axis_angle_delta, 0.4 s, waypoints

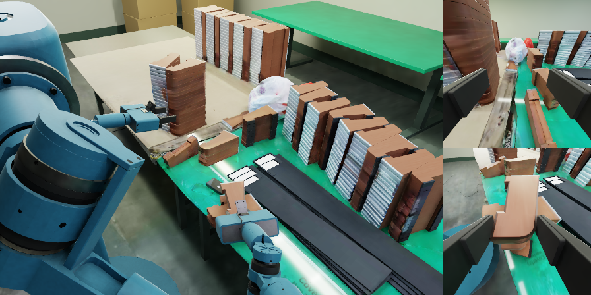R 410 -204 104, 35 77 -53, 91 -40 1, 49. L 445 285 186, 98 3 -21, 3 -100 1, 72. Camera 5 -720 801, 46 67 -58, 83 -56 0

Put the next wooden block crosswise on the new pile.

right position: -0.6 -0.5 -1.4; rotation: 0.51 0.84 0.18 0.6; gripper: 3.0
left position: 0.0 0.0 0.0; gripper: 7.2
